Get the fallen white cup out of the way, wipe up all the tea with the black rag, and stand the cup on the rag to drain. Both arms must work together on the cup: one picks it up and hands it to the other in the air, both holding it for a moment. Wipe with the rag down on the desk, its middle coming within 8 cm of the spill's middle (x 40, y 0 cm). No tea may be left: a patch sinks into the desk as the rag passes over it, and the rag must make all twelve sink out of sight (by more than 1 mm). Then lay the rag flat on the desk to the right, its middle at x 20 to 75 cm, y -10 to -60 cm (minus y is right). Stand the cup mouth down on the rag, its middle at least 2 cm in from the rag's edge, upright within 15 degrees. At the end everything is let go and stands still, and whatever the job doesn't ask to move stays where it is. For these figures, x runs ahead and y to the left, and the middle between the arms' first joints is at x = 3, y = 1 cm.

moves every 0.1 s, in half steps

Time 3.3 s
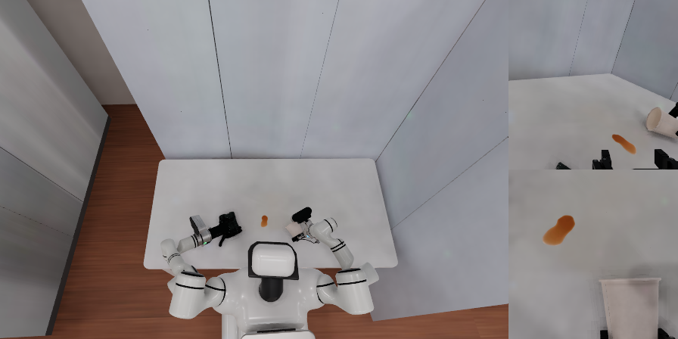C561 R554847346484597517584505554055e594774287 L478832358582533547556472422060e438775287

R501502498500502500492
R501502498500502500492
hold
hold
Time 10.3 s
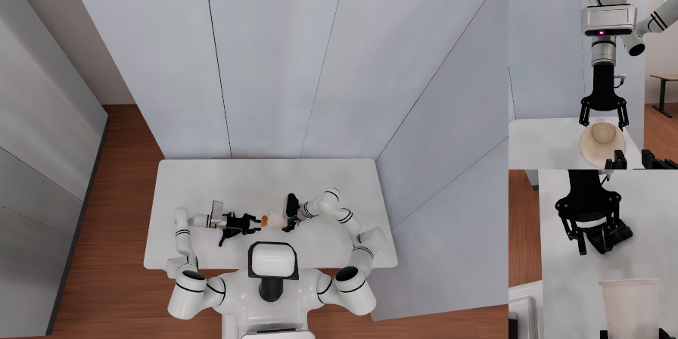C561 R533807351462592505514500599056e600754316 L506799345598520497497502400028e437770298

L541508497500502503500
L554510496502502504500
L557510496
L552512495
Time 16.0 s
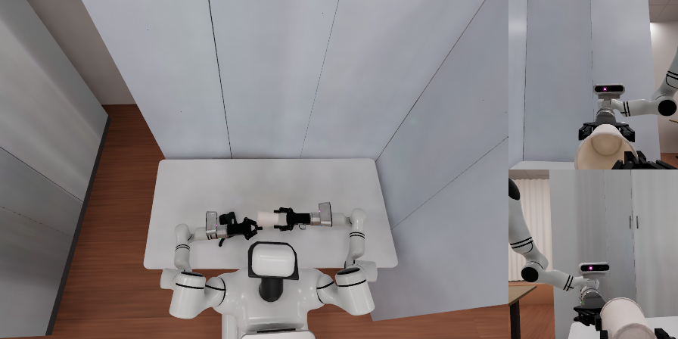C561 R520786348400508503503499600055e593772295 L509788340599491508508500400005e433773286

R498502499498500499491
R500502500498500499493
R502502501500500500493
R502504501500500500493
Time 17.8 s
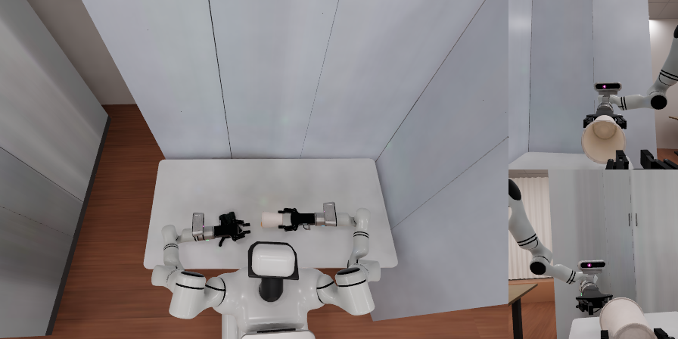C561 R526787347401511503503500600054e597770295 L493790339599495509509499400032e425769288

R556506503502500478490 L426540516492492532517
R553514504500500467490 L437552525491488544500
R566522506503498451490 L434562529491486554500
R579530509503498441490e564448510 L427570531489486560500
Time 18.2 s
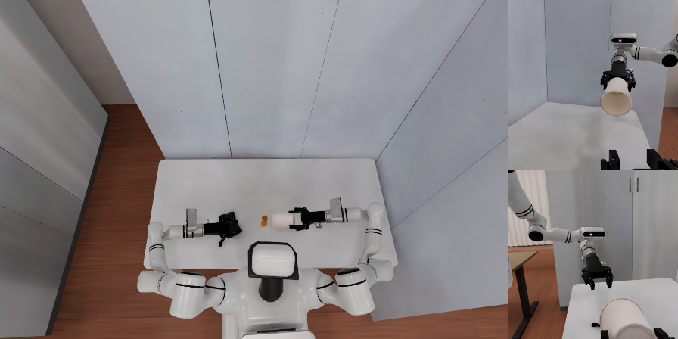C561 R536790348405532502502500600054e604765295 L482799343596523515516495401041e416764283

R587530510503496438490 L423572536487484561500
R588530508501496437490 L422572535487484561500
R587528510501496437490 L423568533490486561500
R588528508502496436490 L424566535490488561500
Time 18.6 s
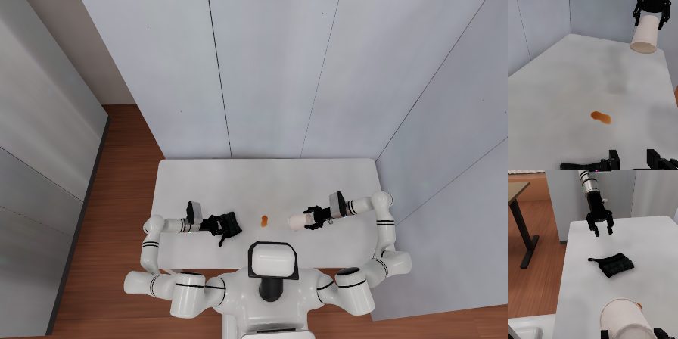C561 R554796350428569501501499600054e615753299 L467814350575563520530495405041e408758281

R589528509504496437490 L437554532493490551500
R589528509501494437490 L448542528495492542500
R587526510500496439490 L465528518495496529500
R584522510501496440490 L478516515498498519500
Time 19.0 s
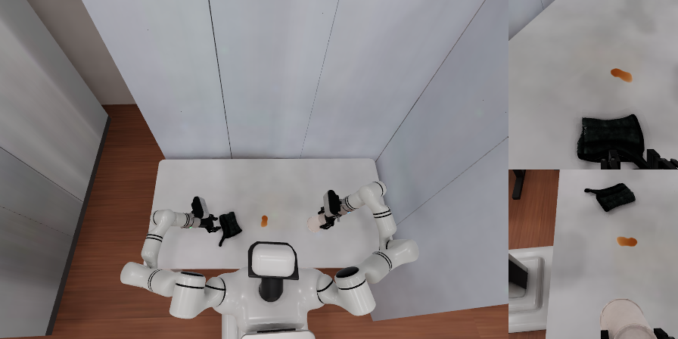C561 R575803352470595500499500600054e618743307 L456824355551584520537499407041e406753286

R572518509502496448490 L488508509500498510500e505504509
R559514509502496458490 L498502503
R541510507502496471490
R528506504500498480490
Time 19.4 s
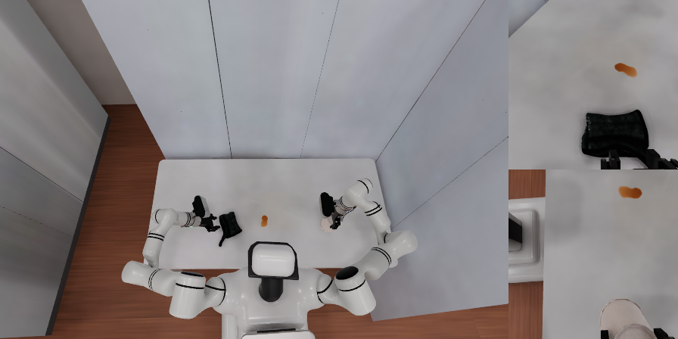C561 R585806353496600501497499600054e616739311 L455825356548585520537501407041e407754287

R512502501500500490490
Re502490504
Re503490502
hold
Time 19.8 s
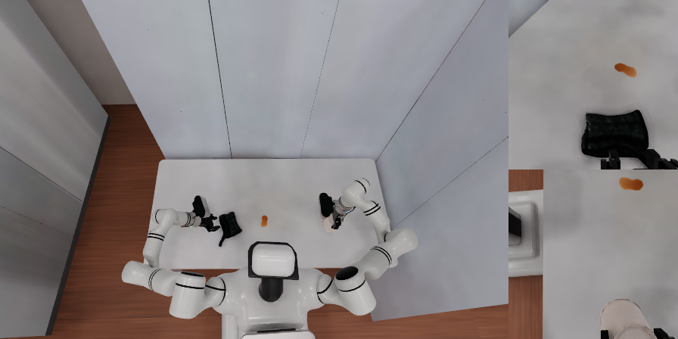C561 R586806353499600500497499600054e617738312 L455825356548585520537501407041e407754287

hold
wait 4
L508508503
L515518507
L537538514500502497500
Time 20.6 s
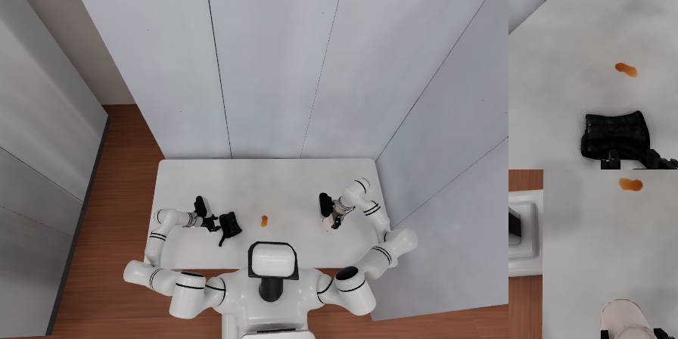C561 R586806353499600501497499600054e616738312 L457828357548585520537500407041e409755288

L551554520
L558562520
L557564522
L537558514
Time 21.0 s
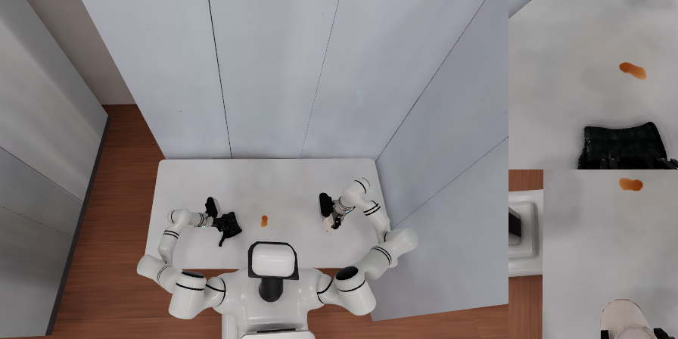C561 R586806353499600501497499600054e616738312 L467840361549585519537500407041e416761293

L521550506
L505538504
L504528501
L513518500
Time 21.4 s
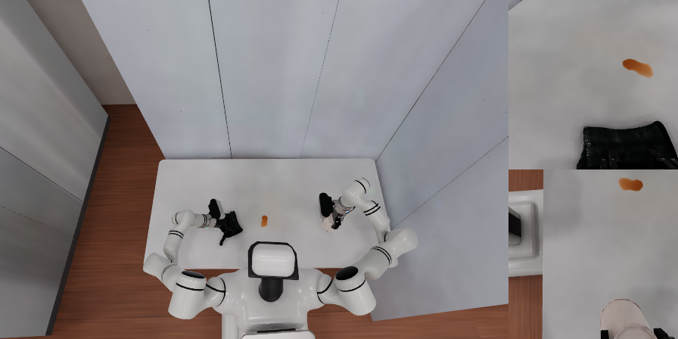C561 R586806353499600501497499600054e616738312 L469846362550584520537501407041e420763294

L523512500
L550510504
L576510507
L598508508
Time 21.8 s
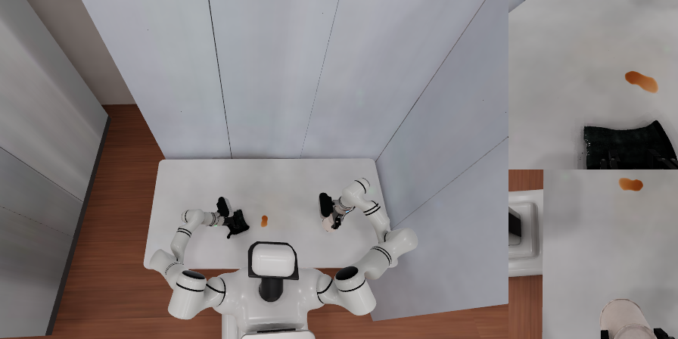C561 R586806353499600501497499600054e616738312 L480847365549585521538500408041e425765298

L604506510
L605506506
L599506504e560512524
L592506499
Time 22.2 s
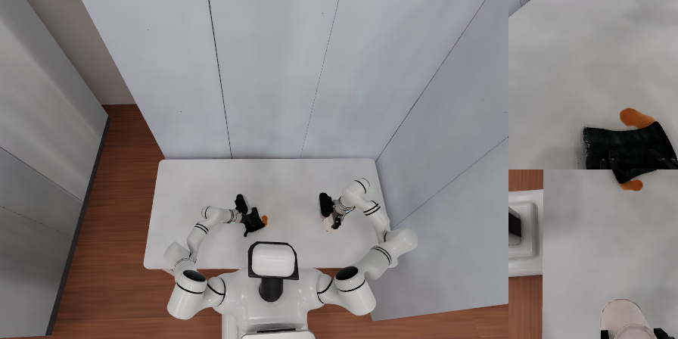C561 R586806353499600501497499600054e616738312 L500847368549585521538501407042e436767304

L591506495498502499500
L586506494
L585506493
L586506491500504500500
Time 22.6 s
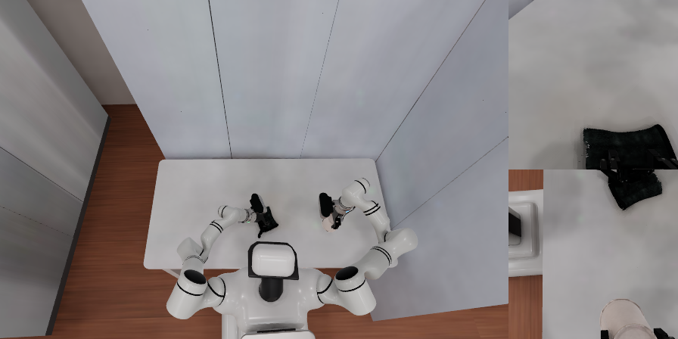C561 R586806353499600501497499600054e616738312 L517847369550584521538500408042e446767307

L587506490e545486527
L587506480e541484525
L582506473500504500500
L583506459500506497500
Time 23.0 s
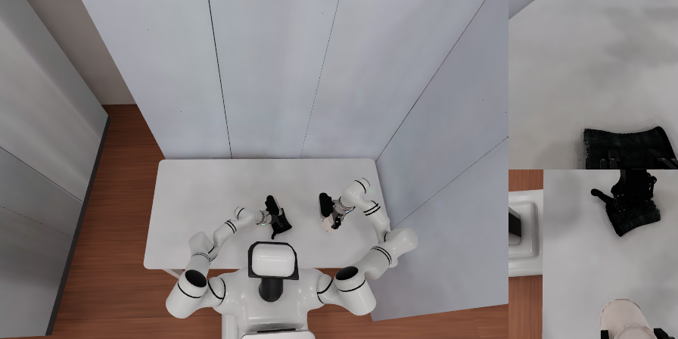C561 R586806353499600501497499600054e616738312 L534847366552583521537500407042e455765311

L581506449498506499500
L580508441500506500500e531488512
L577508441500506500500
L565506450500506500500
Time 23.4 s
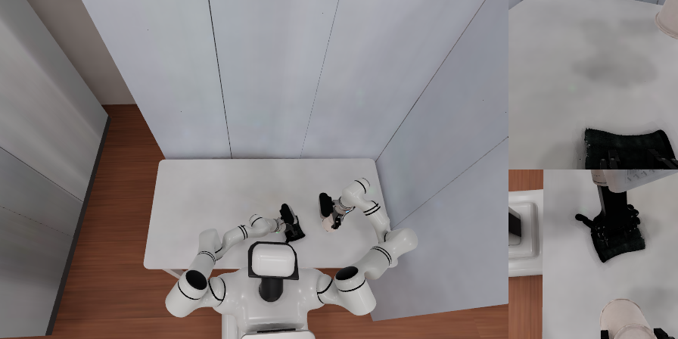C561 R586806353499600501497499600054e616738312 L549847357554582520535500406042e461763313

L557506456500506500500
L539506467
L523506477
L507494488
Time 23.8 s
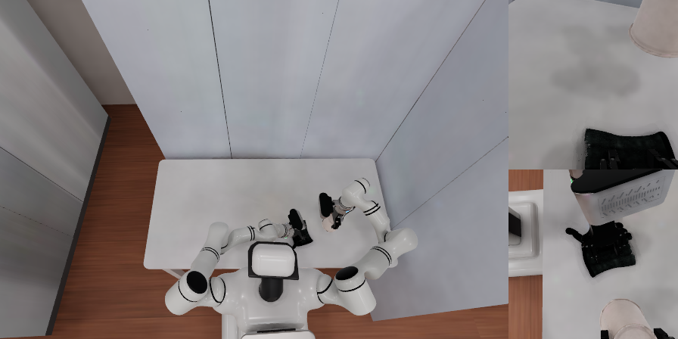C561 R586806353499600501497499600054e616738312 L559847350555581519533499406042e467757318

L499482494
L492458504
L491438505e473462537
L467440510504500498500e449464536
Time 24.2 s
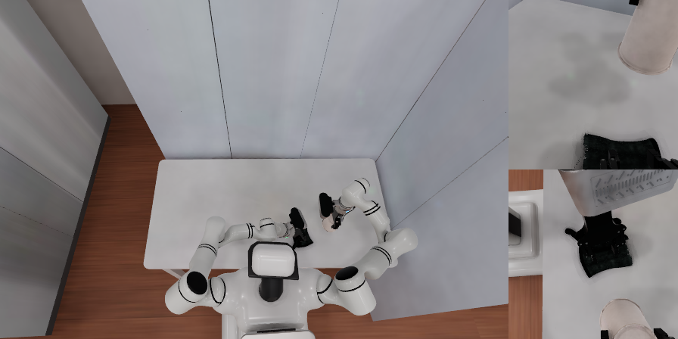C561 R586806353499600501497499600054e616738312 L559839348555582518534498406042e464754321

L443450514507500498500
L408464517505496497500
L388468513504496495500
L368470516504492495500
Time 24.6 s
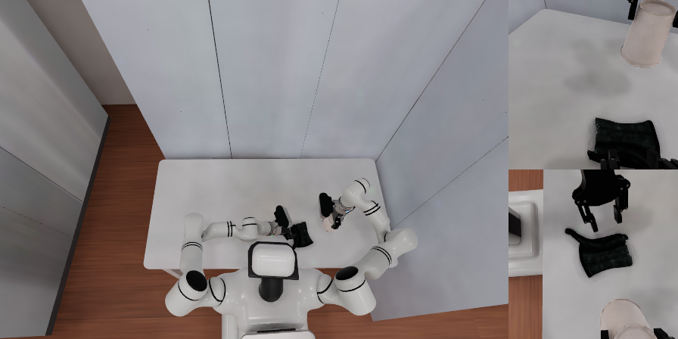C561 R586806353499600501497499600054e616738312 L542828349559578521534499406042e442750322

L366466514505492494500e361488457
L365468510503494492500e365478445
L365468510502492491500
L376470509502490494500
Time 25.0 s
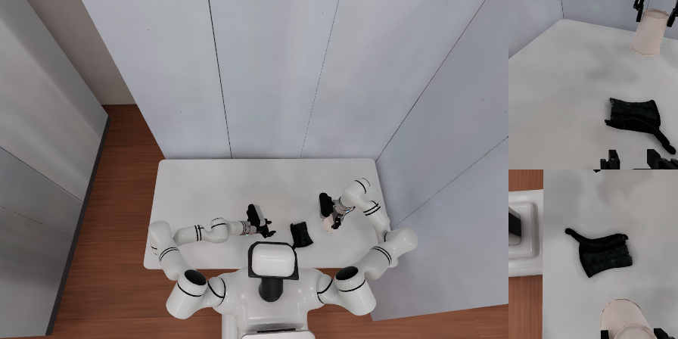C561 R586806353499600501497499600054e616738312 L517821350563574525537500407042e417744313

L387474508504492495500
L409478505502496497500
L424482509501494496500
L451484507e472456483
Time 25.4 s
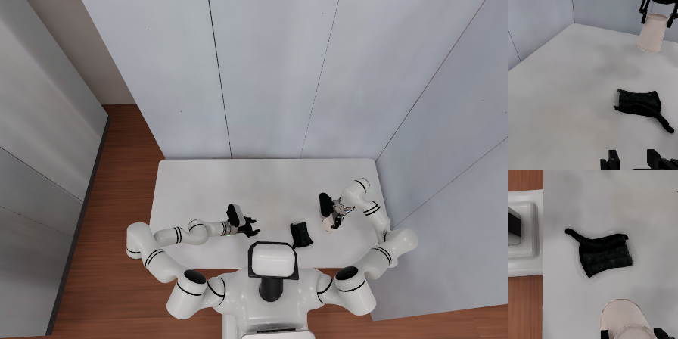C561 R586806353499600501497499600054e616738312 L501817350565571527539500408042e405732308

L464488510e483472486
L482494504
L492500501
hold
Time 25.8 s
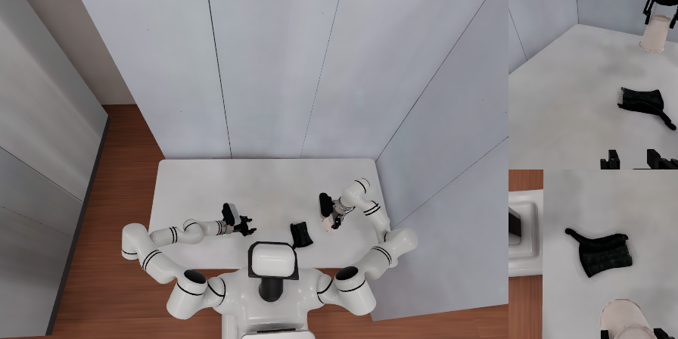C561 R586806353499600501497499600054e616738312 L498816351565571528540500408042e403729306

hold
hold
hold
R490504497
R477508494
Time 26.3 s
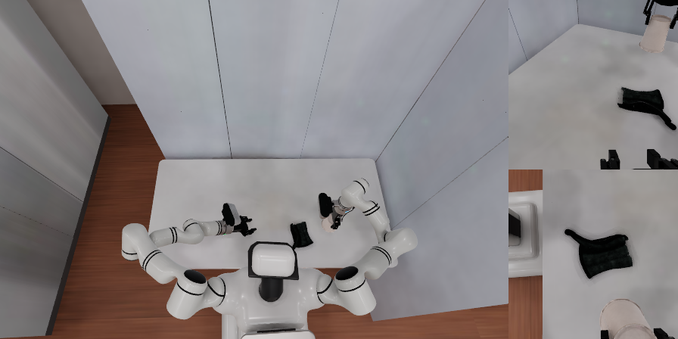C561 R585807353499600501497499600054e616739312 L498816351565571528540500408042e403729306

R451516487499498502490
R434524481
R415530476498498503490
R404534473
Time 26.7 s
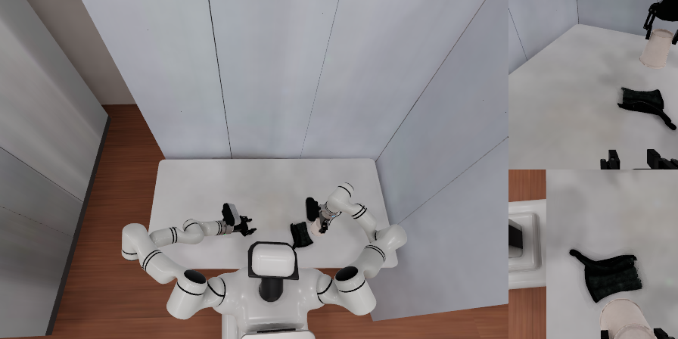C561 R573811350497600500498500600054e611743315 L498816351565571528540500408042e403729306

R416540477
R435544482499496502490
R466550491e484524495
R485556496
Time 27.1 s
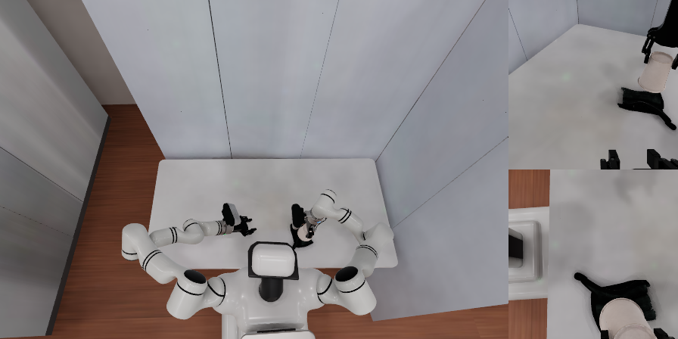C561 R559819346496600500496500600054e604749317 L498816351565571528540500408042e403729306

R500546497
R500534497
R501516498
R502506497
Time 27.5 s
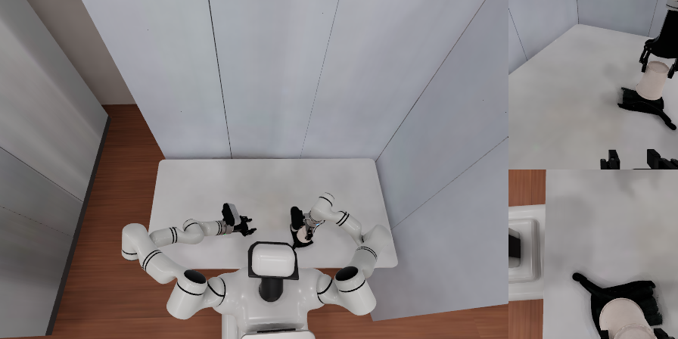C561 R559826346496600499496500600054e603752315 L498816351565571528540500408042e403729306

hold
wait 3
R500506500
R500512500
R498514499
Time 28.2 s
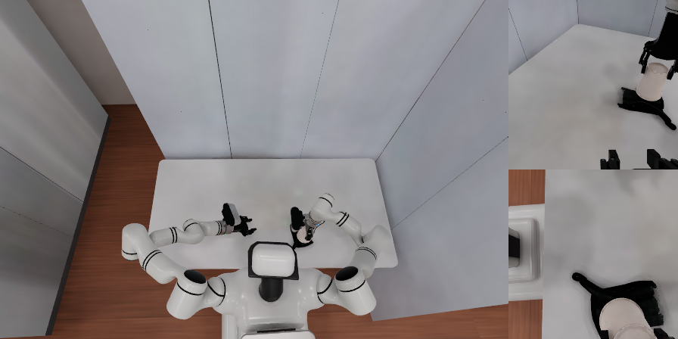C561 R559827346496600499496500600054e603752315 L498816351565571528540500408042e403729306

R500514497
R500514497
R501514498
R500514500
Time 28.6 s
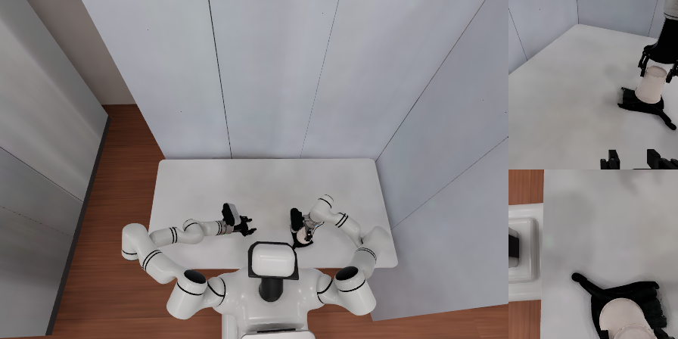C561 R559830346496600499496500600054e603754314 L498816351565571528540500408042e403729306

R500514500
R500514497
R500516497
R500500500
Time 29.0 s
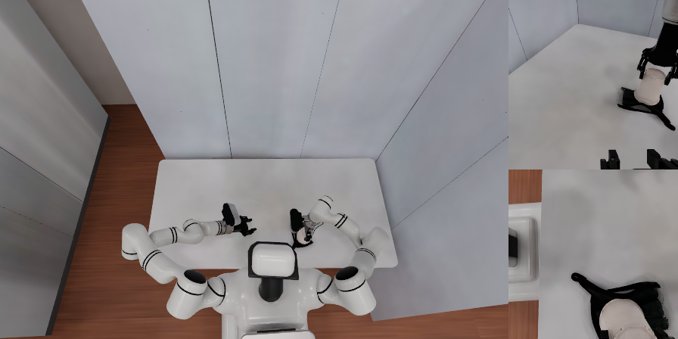C561 R559832346496600500496500600054e603754313 L498816351565571528540500408042e403729306

R500500500
hold
hold
hold
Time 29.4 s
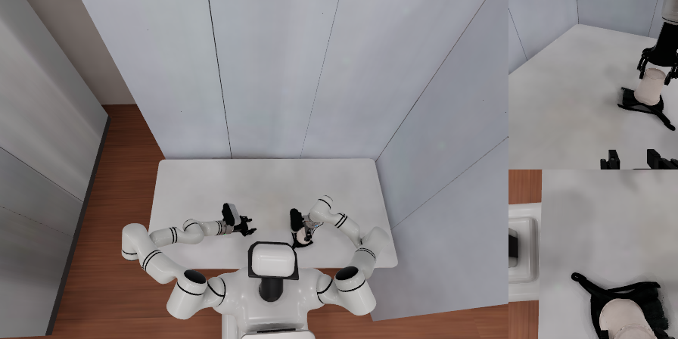C561 R559832346496600499496500600054e603754313 L498816351565571528540500408042e403729306

R500502500500500500514
R500502500500500500508
R500502500500500500506
hold
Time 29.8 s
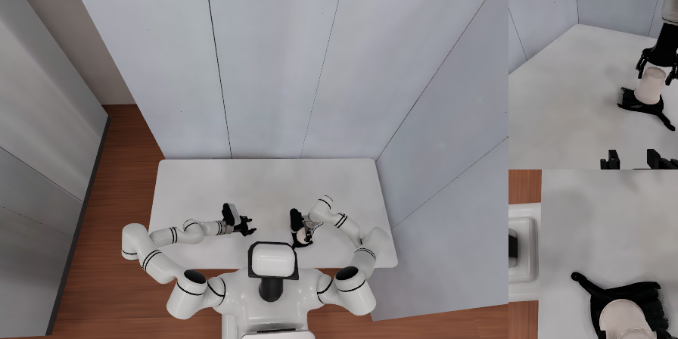C561 R559832346496600499496500600060e603754314 L498816351565571528540500408042e403729306

hold
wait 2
R500486500
R500474500
R503450502
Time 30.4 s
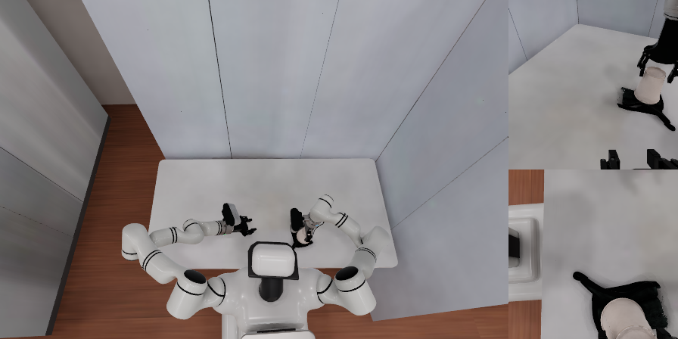C561 R559830346496600499496501600060e603754314 L498816351565571528540500408042e403729306

R506432502
R529428505
R552430505
R563444504
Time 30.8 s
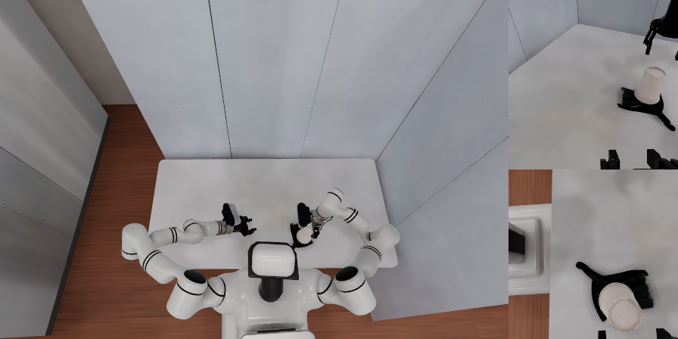C561 R565816346496600499495501600060e608747315 L498816351565571528540500408042e403729306

R559456503
R543470501
R530480501
R513490500
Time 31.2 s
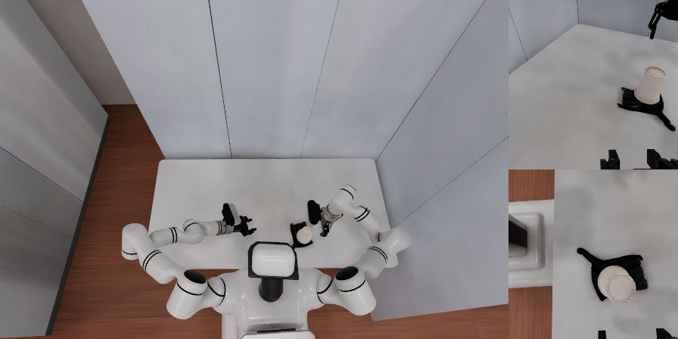C561 R574810347496600499496500600060e613742313 L498816351565571528540500408042e403729306

R504494501
hold
hold
hold
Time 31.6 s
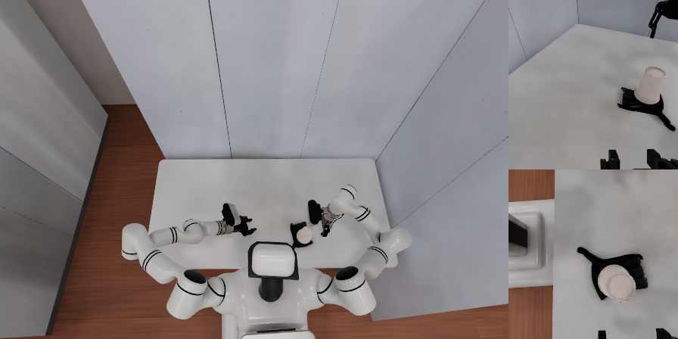C561 R574810346496600499496501600060e614742313 L498816351565571528540500408042e403729306

hold
hold
hold
hold
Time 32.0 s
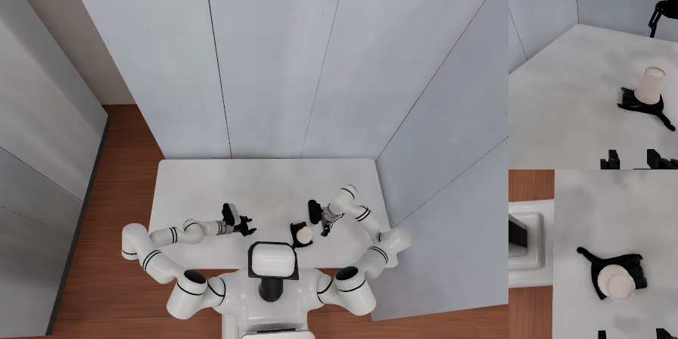C561 R574809347496600499496500600060e614742313 L498816351565571528540500408042e403729306

hold
hold
hold
hold
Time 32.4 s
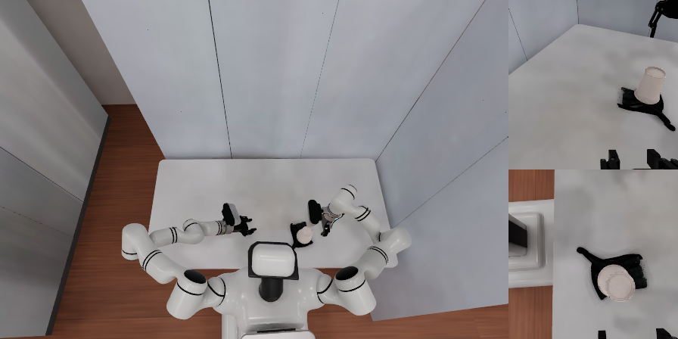C561 R574809347496600499496500600060e614742313 L498816351565571528540500408042e403729306

done
